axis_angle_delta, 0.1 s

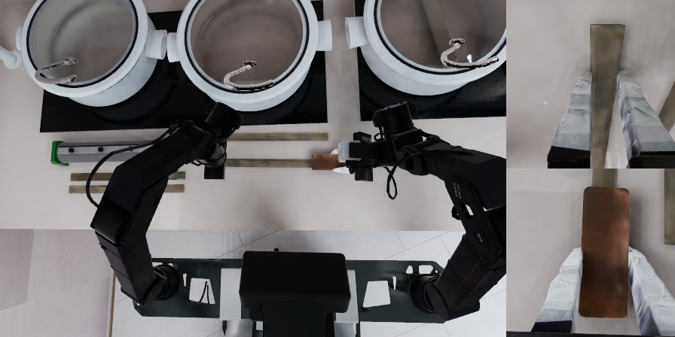R 296 -110 25, 0 72 -69, 100 1 1, 38. L 296 175 12, 1 -1 -100, 100 -1 1, 21. Camera 149 -2 851, 15 11 -98, 2 -99 -11

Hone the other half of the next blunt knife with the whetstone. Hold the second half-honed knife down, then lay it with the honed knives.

right position: -1.0 -3.2 0.9; rotation: -0.71 0.69 -0.14 1.5; gripper: 0.0
left position: -0.1 0.2 0.1; rotation: 0.96 0.23 0.13 0.6; gripper: 0.0
